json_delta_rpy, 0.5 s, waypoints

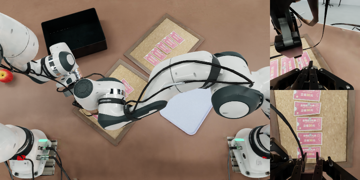R 141 193 65, 0 0 -100, -64 -77 0, 29. L 155 249 45, -72 -35 -60, -44 90 1, 0. Camera -91 12 1038, 34 1 -94, 0 -100 -1

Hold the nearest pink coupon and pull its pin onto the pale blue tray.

{"right": {"position": {"x": 1.1, "y": 0.6, "z": -3.3}, "rotation": {"roll": 0.1, "pitch": 0.1, "yaw": -0.1}, "grip": 0.32}, "left": {"position": {"x": -1.9, "y": 1.0, "z": -0.7}, "rotation": {"roll": -0.1, "pitch": -0.2, "yaw": -0.1}}}
